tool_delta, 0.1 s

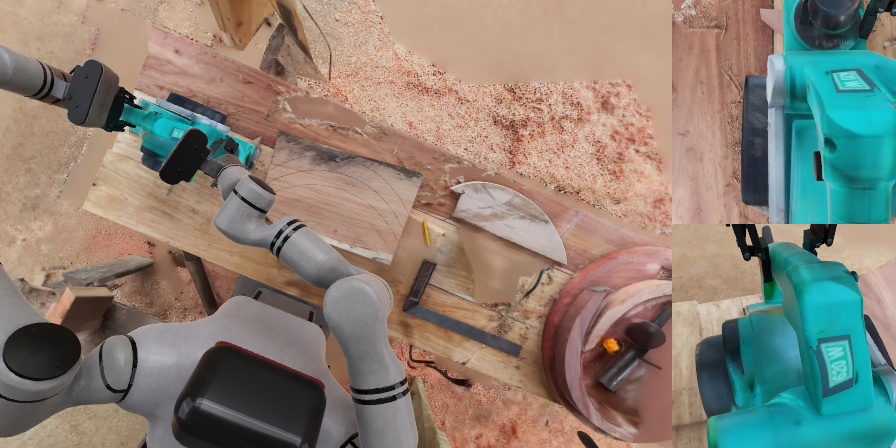R -248 811 80, -39 87 31, 59 -2 80, 46. L -414 783 152, 16 99 -6, -39 1 -92, 34. Camera 920, 0 100 -9, 100 0 0

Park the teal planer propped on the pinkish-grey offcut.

R500500500500500500459 L501501502499501500466
